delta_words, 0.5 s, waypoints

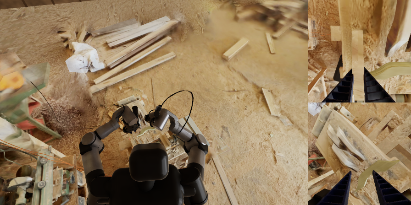R -52 1126 590, -29 84 46, 86 44 -26, 46. L -178 1192 535, -3 100 8, 89 -1 46, 20. Camera 1228, -1 83 56, 100 2 0

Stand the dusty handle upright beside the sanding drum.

R right 10 down 6 away 9 tipnear 8 cw 11 tipright 2 open 1 L down 9 near 1 tipaway 0 open 24
